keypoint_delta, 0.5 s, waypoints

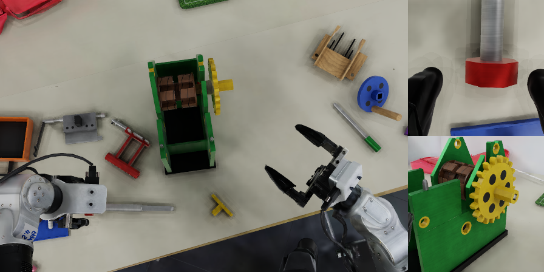R 132 672 150, -79 -11 61, 61 1 79, 81. L -220 800 77, 28 96 1, -2 2 -100, 50. Camera 835, 0 97 25, 100 0 0

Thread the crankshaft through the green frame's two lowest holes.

R500500500497500497503500504 L502516499498500503497501494
